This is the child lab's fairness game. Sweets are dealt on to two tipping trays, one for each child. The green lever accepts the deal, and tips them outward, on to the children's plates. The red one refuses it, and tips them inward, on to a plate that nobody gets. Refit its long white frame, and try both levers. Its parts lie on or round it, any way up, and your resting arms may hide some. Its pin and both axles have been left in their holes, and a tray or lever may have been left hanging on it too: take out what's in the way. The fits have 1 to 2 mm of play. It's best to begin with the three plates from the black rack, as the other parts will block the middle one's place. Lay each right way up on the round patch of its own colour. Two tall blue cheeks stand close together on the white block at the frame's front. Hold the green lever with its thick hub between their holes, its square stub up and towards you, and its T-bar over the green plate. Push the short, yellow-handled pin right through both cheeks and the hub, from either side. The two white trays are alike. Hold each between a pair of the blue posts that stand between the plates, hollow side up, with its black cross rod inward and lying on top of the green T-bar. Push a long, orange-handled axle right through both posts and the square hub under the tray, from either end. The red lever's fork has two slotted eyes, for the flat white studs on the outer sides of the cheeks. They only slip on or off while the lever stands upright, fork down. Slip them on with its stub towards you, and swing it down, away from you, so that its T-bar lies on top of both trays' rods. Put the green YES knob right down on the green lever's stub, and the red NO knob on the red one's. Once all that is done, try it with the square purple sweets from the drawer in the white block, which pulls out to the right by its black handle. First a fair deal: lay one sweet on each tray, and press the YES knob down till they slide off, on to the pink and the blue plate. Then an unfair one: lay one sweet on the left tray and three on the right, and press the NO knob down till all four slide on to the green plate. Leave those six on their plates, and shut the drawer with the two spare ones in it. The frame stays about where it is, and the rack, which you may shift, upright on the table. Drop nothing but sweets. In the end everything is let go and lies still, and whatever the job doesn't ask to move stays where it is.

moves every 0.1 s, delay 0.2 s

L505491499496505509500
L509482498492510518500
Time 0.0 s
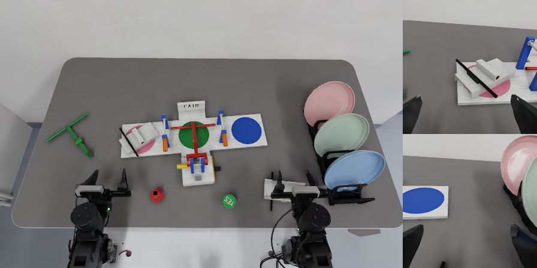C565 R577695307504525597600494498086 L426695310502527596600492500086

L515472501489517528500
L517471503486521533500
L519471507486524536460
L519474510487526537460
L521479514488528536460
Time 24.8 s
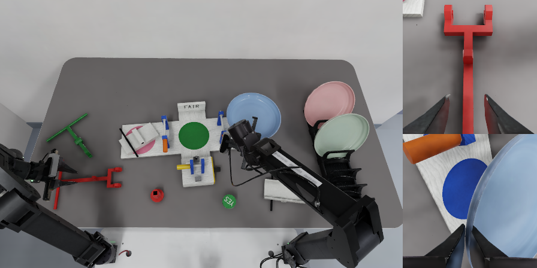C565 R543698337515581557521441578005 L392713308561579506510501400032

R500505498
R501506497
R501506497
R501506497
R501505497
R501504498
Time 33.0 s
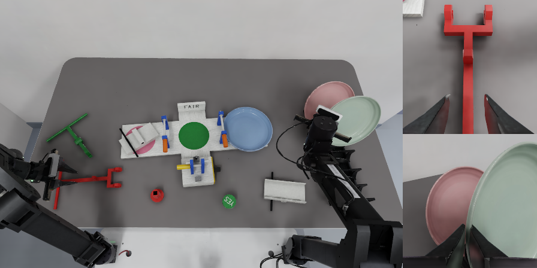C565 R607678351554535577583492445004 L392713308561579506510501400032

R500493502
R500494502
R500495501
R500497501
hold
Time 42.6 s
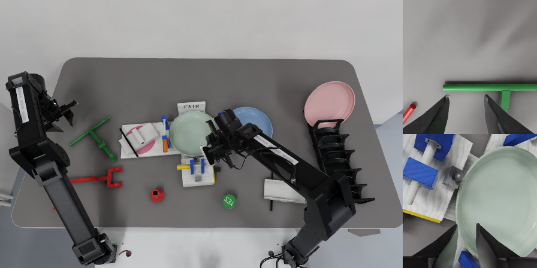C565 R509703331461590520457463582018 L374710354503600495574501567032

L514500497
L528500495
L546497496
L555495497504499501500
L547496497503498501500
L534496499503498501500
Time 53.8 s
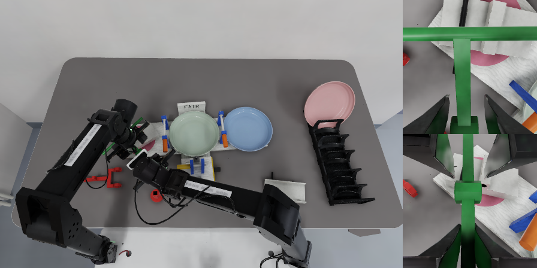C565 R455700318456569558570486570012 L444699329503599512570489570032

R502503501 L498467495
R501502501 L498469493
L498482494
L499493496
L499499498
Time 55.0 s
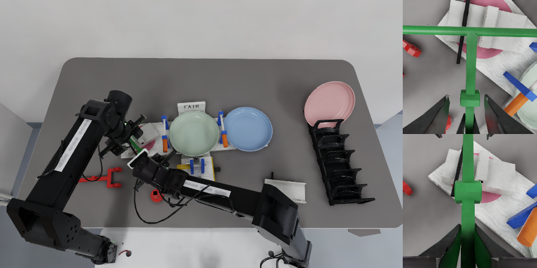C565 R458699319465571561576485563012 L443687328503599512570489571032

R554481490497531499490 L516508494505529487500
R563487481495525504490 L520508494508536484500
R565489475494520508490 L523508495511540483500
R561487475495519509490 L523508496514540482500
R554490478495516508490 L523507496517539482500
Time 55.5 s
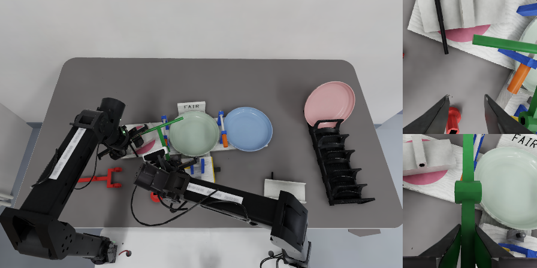C565 R480691313491575566596489526012 L448691324525596512589472536032

R548493480495514506490 L524506496520539482500
R530504487497509504490 L524505496524538483500
R515513493498504501490 L523505496526537482500
R505511497 L523503496528535482500
R502502500 L523503496530534482500
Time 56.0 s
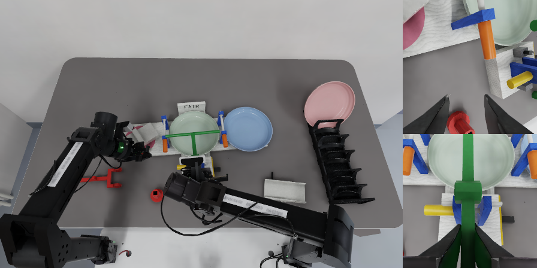C565 R498691306496578563600499509012 L457696320555582513582449474032

R502499500 L523502496532532483500
R503499500 L522502496534530483500
R503499499 L522502495536528482500
R503499499 L521502495537527482500
R503499499 L520501495537525483500
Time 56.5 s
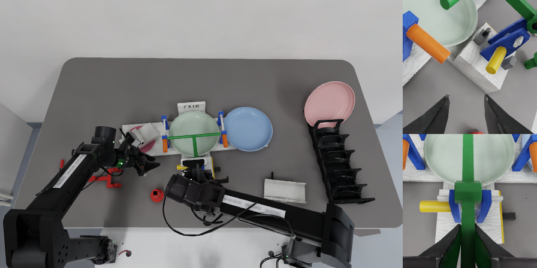C565 R498692306495578562600500508012 L465701316579560513545457422032

R502499500 L519500495537522483500
L516498495531517485500
L514496496526514487500
L509495498516509491500
L505495498508505495500
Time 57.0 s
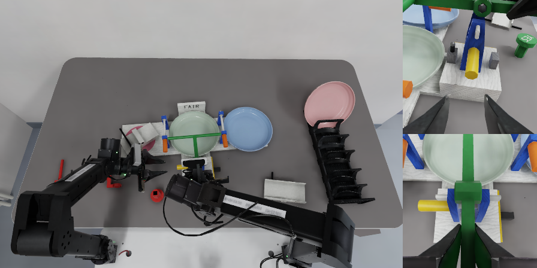C565 R498692306496578562600499508012 L472703314592537511514495401032

L503495498502502496500
L503495497501502496500
L503495497500502497500
L503495497500502497500
L502497498
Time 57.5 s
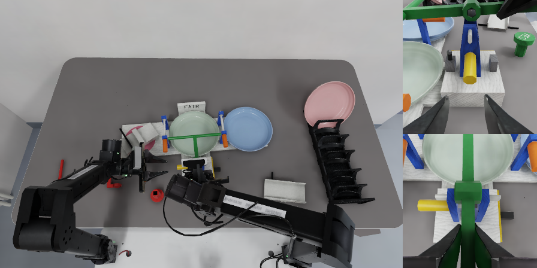C565 R498692305496578562600499508012 L473703314594533510510501401032

L501498498
hold
hold
hold
R500501501507501501490
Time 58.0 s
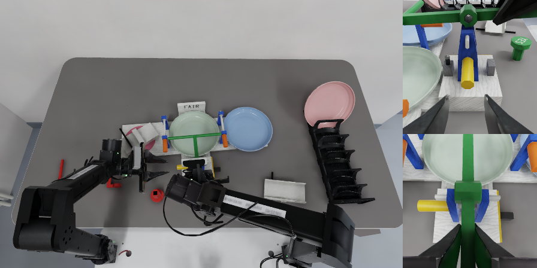C565 R498692306496578562600499508012 L473702314594532509509500400032

R500503503514501502490
R499503502511500501490 L511503501
R497500502505500501490 L521506502
R498499501 L523507505
L520506508
R499501499 L517506508
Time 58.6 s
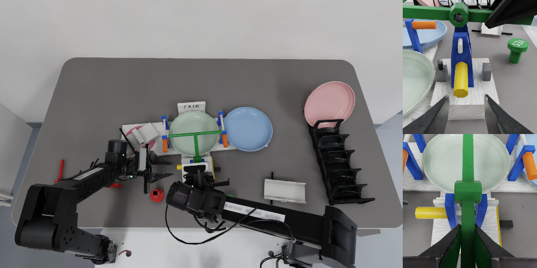C565 R499692307496570571600498507012 L479704313595531507507500400032

R499501499 L516505507
L509503506501497500468
L503501506501498500468
L500501503500498500482
L500502500499499500486
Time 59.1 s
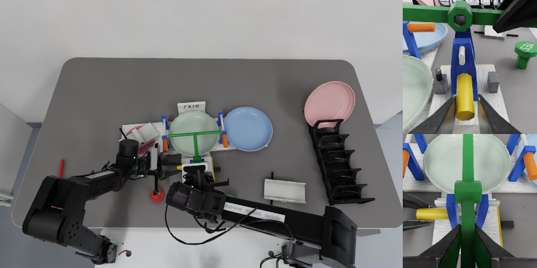C565 R498692307496570571600499508012 L485705315595531509509502400015

L500501501500499500486
L500501501500500501486
L492501500
L484502499
L477502497
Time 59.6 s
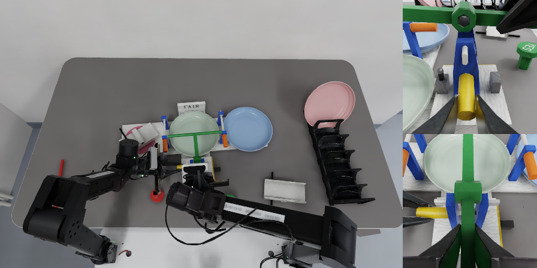C565 R498692306496570571600498508012 L485705315595531508509501400015

L474501497
L477501497
L480501497
L489500498
L495500499
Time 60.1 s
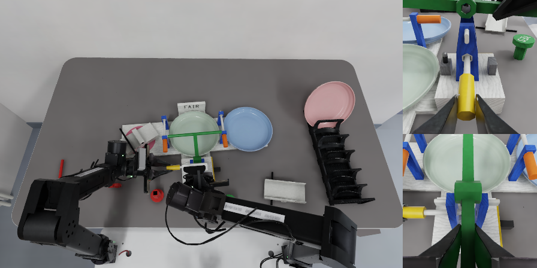C565 R498692306496570571600498508012 L475706314595531509509500400015

hold
hold
hold
R499501500
R499503500
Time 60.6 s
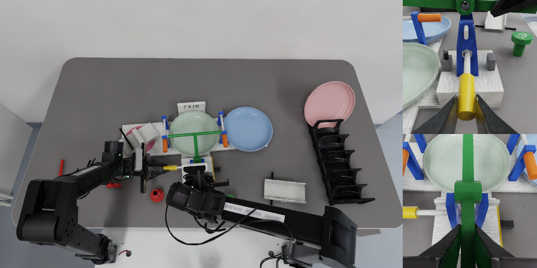C565 R498692306496570571600498508012 L474706314595531509509501400015

R499508500
R500513500
R500519500
R499522500
R499524501
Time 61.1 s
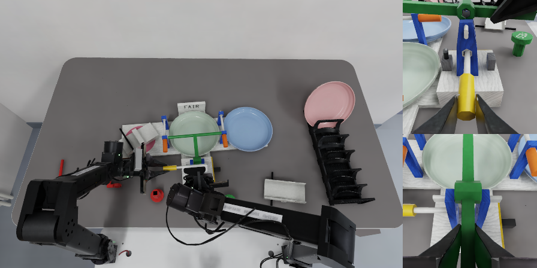C565 R498696306495570571600498508012 L473706314595531509509501400015

R499525501
R499522501
R499519501
R499510502
R499505502
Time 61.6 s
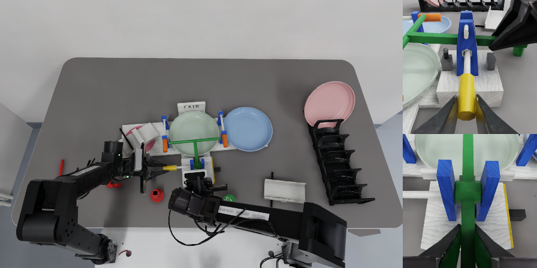C565 R498706306495570571600498508012 L473706314595531509509501400015

hold
hold
hold
hold
hold
hold
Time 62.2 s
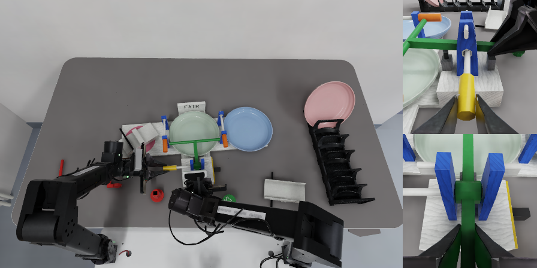C565 R498708306495570572600499508012 L473706314595531509509501400015

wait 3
R500501500500500501490
hold
hold
L503500500
L506499501
L509499501
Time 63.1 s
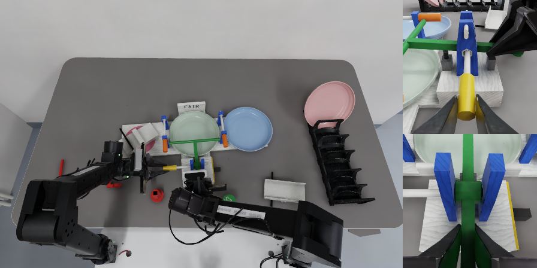C565 R498708307495569572600499507012 L473706314595531509509502400015

L509499501
L506499501
L504499501
L504499501
L504499501
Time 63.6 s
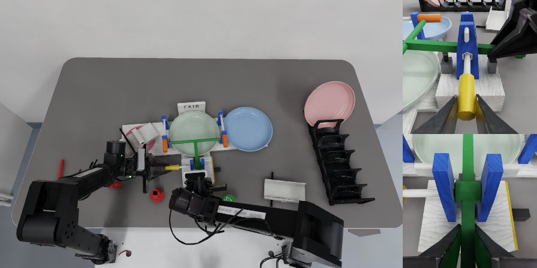C565 R498708307495569572600499507012 L475706314594532509510501400015

L503499501
L503500500
L503500500
L502499501
L502499500
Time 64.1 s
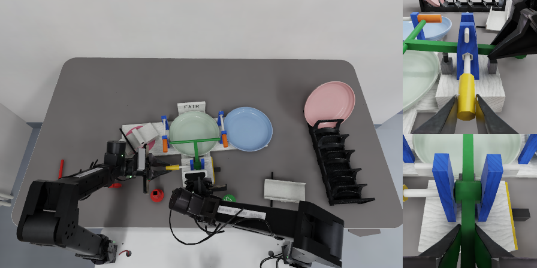C565 R498708307495569572600499507012 L476706314594531510510501400015

L502499500
L502500500
L502500500
L502499500
L502499500
L502500500
R500500500500500500508 L506499501
R499500500 L511499501
L514499502
L512499501
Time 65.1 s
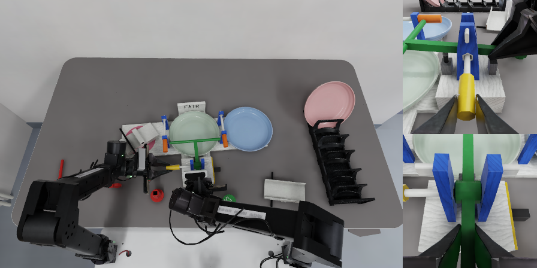C565 R498708306495570572600499508012 L478706314594532509509502400015

L510500501
L509500501
L505500500
hold
hold
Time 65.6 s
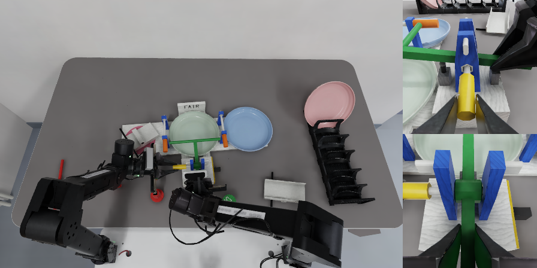C565 R498708306495570571600499508012 L482705315594532509509502400015

hold
R500499501500500500521 L499500500499500499508
R500499500500500500521
R501499501500501500513 L503499500
R501499501 L506498500499499501500
